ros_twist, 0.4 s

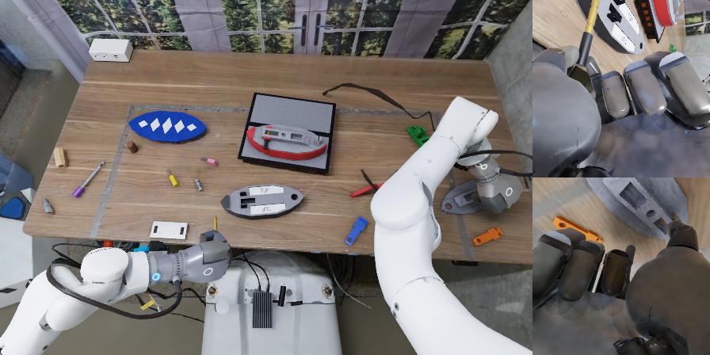R 447 -602 69, 26 -18 -95, 90 39 17, 51, tips -73 -134 229, -72 -197 229, -31 -144 132, -12 -150 120, 3 -158 114. L 295 125 94, 72 2 -70, 8 -100 6, 9, tips -61 155 217, -61 172 218, -29 146 128, -12 151 120, 5 160 111. Camera 121 -9 855, 42 1 -91, 0 -100 -2

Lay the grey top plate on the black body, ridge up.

right_twist: {linear: {x: 0.002, y: 0.019, z: -0.060}, angular: {x: 0.02, y: 0.00, z: 0.02}}
right_gripper: {position: 0.047}
right_thumb: {thumb_x: 0.000, thumb_y: 0.000, thumb_z: 0.000}
right_index: {index_x: 0.000, index_y: 0.000, index_z: 0.000}
right_middle: {middle_x: 0.000, middle_y: 0.000, middle_z: 0.000}
right_ring: {ring_x: 0.000, ring_y: 0.000, ring_z: 0.000}
right_little: {little_x: 0.000, little_y: 0.000, little_z: 0.000}
left_twist: {linear: {x: 0.000, y: 0.000, z: 0.000}, angular: {x: 0.00, y: 0.00, z: 0.00}}
left_gripper: {position: 0.000}
left_thumb: {thumb_x: 0.000, thumb_y: 0.000, thumb_z: 0.000}
left_index: {index_x: 0.000, index_y: 0.000, index_z: 0.000}
left_middle: {middle_x: 0.000, middle_y: 0.000, middle_z: 0.000}
left_ring: {ring_x: 0.000, ring_y: 0.000, ring_z: 0.000}
left_little: {little_x: 0.000, little_y: 0.000, little_z: 0.000}
